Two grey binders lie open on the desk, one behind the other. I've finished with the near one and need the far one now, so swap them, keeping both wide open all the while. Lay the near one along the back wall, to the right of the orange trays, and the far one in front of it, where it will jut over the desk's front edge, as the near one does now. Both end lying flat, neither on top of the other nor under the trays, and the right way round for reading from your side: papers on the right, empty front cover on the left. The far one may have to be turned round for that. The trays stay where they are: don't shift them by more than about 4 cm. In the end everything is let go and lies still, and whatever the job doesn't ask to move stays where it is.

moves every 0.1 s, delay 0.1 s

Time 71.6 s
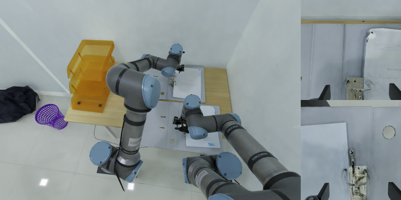C558 R538734341500600500401500514088 L530735454501596527599502489088

R500475499 L500475500
R500475499 L500475500
R500475499 L500475500
R500476499 L500476499
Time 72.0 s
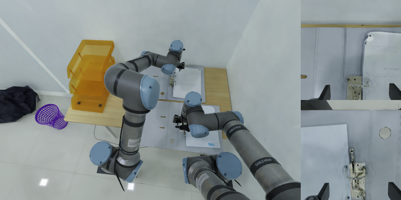C558 R538728341500600500401500514088 L530729454501596527599502489088

R500477499 L500477499
R500483499 L500483499
R500488499 L500488500
R500494499 L500494500
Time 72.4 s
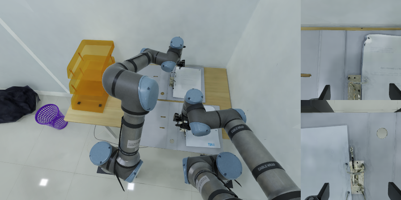C558 R538723341500600500401500514088 L530724454501596527599502489088

R500497499 L500497500
hold
hold
hold
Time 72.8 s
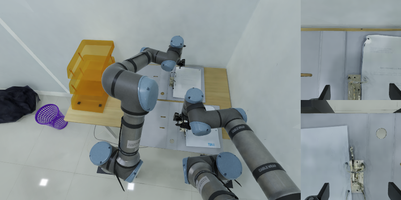C558 R538722341500600500401500514088 L530723454501596527599502489088

hold
hold
hold
hold
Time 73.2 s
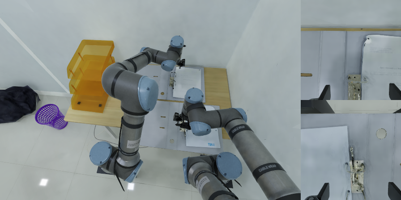C558 R538722341500600500401500514088 L530723454501596527599502489088

hold
hold
hold
hold
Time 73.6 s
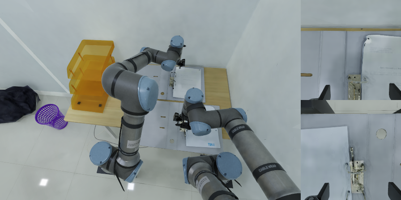C558 R538722341500600500401500514088 L530723454501596527599502489088

hold
hold
hold
